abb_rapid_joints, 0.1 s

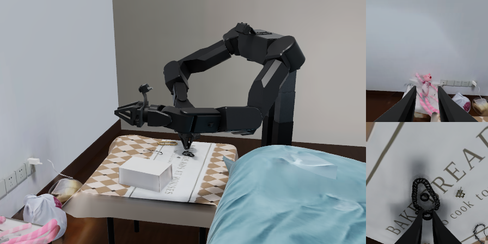R joints -59 21 98 -90 -53 21 71, 342 -35 39, 0 0 -100, 99 15 0, 13. L joints 55 -26 -9 45 32 -41 -10, 711 299 360, 87 -50 5, -50 -87 0, 29. Camera 977 1693 832, -32 -88 -34, -94 34 0
T_ROB_R: MoveAbsJ [-59.1,21.0,98.3,-89.7,-53.0,21.3,70.8], vmax, fine, tool0;
T_ROB_R: g_MoveTo 13.4;
T_ROB_L: MoveAbsJ [54.7,-25.6,-9.5,45.0,31.5,-41.1,-10.3], vmax, fine, tool0;
T_ROB_L: g_MoveTo 29.4;

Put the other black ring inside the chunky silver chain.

T_ROB_R: MoveAbsJ [-58.8,21.0,98.9,-88.9,-52.0,21.4,70.0], vmax, fine, tool0;
T_ROB_R: g_MoveTo 11.9;
T_ROB_L: g_MoveTo 30.0;
